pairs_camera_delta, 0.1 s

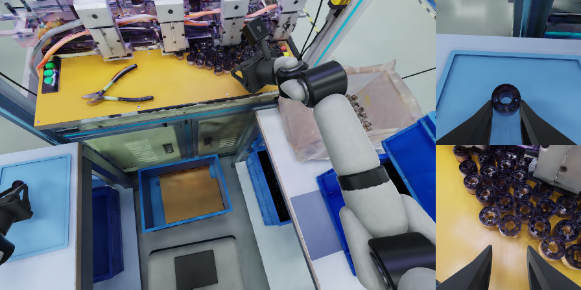R 56 -200 533, -58 -31 75, 73 -59 33, 32. L -556 124 557, -28 -56 78, 96 -23 18, 25. Camera 652, 9 -39 -92

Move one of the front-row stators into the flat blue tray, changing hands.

R: position x=+0 y=-1 z=+0 rotation rx=+0.2 ry=+0.3 rz=+0.2 grip=-1 | L: position x=+0 y=+3 z=+2 rotation rx=-0.4 ry=-0.2 rz=-0.1 grip=-5
